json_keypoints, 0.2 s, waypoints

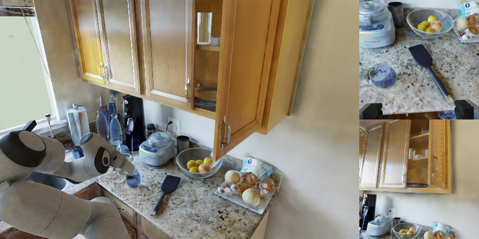R 323 333 260, 59 -4 -81, -2 -100 4, 76. Camera -247 -493 938, 70 59 -40, 64 -77 0
{"arm": {"points": [252.3, 337.6, 357.0, 324.1, 381.0, 258.5, 322.4, 284.6, 262.2]}}

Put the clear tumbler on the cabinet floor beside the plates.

{"arm": {"points": [251.8, 384.4, 327.6, 327.8, 431.2, 233.7, 325.2, 333.5, 233.8]}}
